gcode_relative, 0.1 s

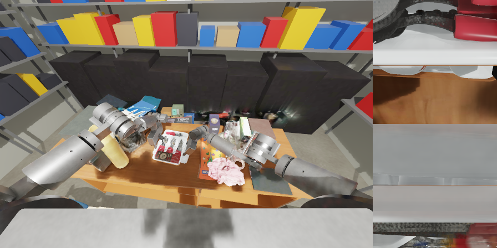R 611 26 62, 10 42 -90, -97 24 0, 96. L 668 251 67, 0 0 -100, -97 24 0, 96. Base. Camera 58 2 928, 69 2 -72, 0 -100 -2

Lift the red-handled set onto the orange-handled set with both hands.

T1 G91 G1 X1.0 Y-0.5 Z-1.1 A0.0 B0.0 C0.0 S95.7
T2 G91 G1 X0.6 Y-0.8 Z-0.9 A0.0 B0.0 C0.0 S96.0
